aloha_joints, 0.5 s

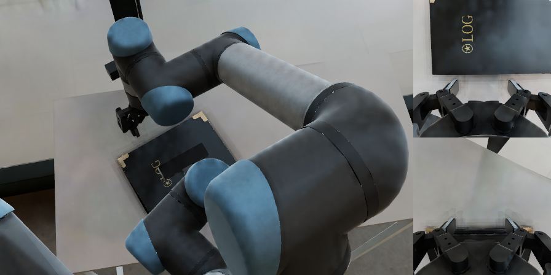R joints -160 -49 88 -122 -90 -1, 572 94 29, -12 -4 -99, 35 -94 0, 85. L joints -234 -74 139 -158 -78 -74, 380 41 31, 19 8 -98, 35 -94 0, 85. Camera 100 70 1029, 38 -8 -92, -19 -98 0
[-4.083, -1.299, 2.430, -2.756, -1.368, -1.288, 1.00, -2.800, -0.850, 1.529, -2.122, -1.571, -0.017, 1.00]

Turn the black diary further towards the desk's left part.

[-3.988, -1.335, 2.504, -2.871, -1.423, -0.846, 1.00, -2.869, -0.899, 1.599, -2.145, -1.535, 0.260, 1.00]
